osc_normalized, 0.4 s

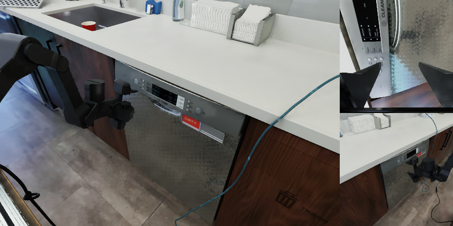R 544 117 -147, 95 1 -31, -31 0 -95, 86. Camera 122 -410 332, 60 49 -63, 64 -77 1

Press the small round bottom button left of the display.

[-0.053, 0.007, 0.026, -0.009, -0.006, 0.000, -1.00]
